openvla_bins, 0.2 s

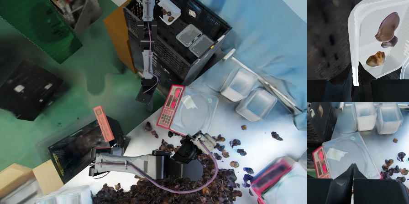R 187 123 633, 67 -61 42, 72 68 -16, 0. L 50 -565 1054, 30 -11 95, 64 -71 -29, 8. Camera 1058, 0 -23 -97

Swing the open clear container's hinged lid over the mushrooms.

128 128 128 128 128 128 0 129 130 151 127 128 128 0
